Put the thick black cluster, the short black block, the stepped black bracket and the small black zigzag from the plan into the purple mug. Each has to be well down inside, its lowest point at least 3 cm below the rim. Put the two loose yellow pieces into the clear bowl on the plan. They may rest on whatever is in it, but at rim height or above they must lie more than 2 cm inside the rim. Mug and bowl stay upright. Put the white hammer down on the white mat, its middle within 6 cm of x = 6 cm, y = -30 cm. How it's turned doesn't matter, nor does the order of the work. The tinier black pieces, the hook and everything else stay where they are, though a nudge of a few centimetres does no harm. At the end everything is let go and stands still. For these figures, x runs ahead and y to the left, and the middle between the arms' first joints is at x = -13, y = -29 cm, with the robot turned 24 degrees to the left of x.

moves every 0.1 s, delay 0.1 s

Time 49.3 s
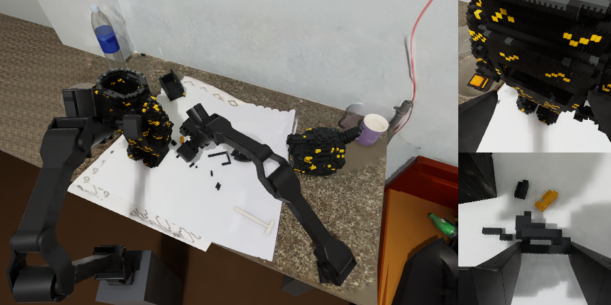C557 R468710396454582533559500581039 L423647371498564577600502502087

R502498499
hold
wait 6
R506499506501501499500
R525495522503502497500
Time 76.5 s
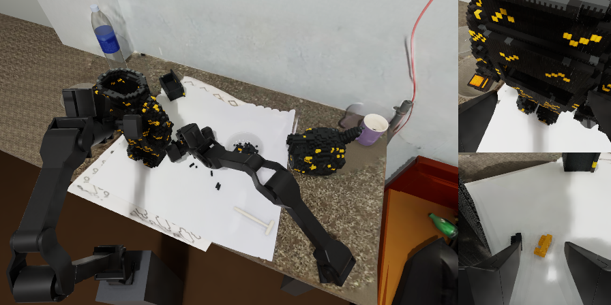C557 R458708402449550570582502558042 L423647371498564577600502502087

hold
hold
R499504502500500500494
R498507503500500500494
R498508505
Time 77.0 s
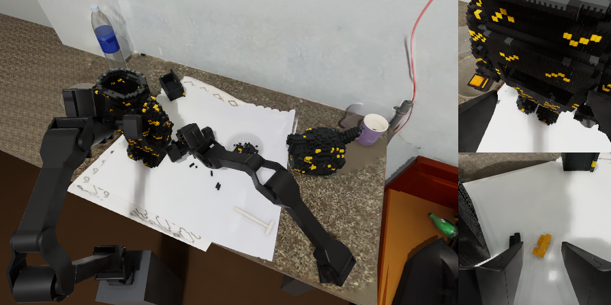C557 R458709402450551570582502557035 L423647371498564577600502502087

R498506504
R498506503
R499503502
R499503503
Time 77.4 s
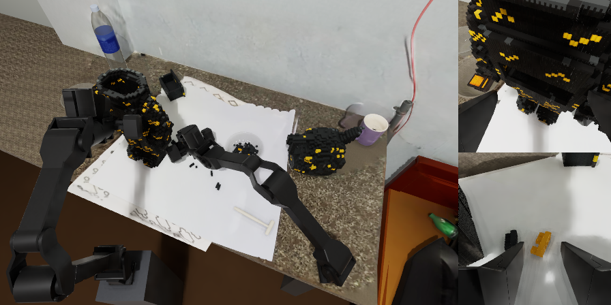C557 R458712404450551570582502557035 L423647371498564577600502502087

R497503503
R496502503
R497503503
R498502503
